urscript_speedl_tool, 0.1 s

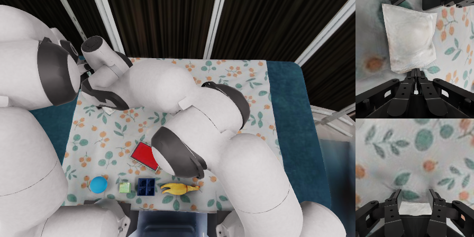R -237 830 445, 4 100 2, 56 -1 -83, 45. L -336 830 385, 34 82 -47, 43 -58 -69, 1. Camera 851, 2 93 36, 100 -2 0

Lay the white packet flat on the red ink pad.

speedl(in_tool([-0.013, -0.001, -0.001, 0.00, 0.00, 0.00]), a=5) # right
rq_move(121) # right
speedl(in_tool([0.010, -0.001, 0.000, 0.00, 0.00, 0.00]), a=5) # left
rq_move(255) # left
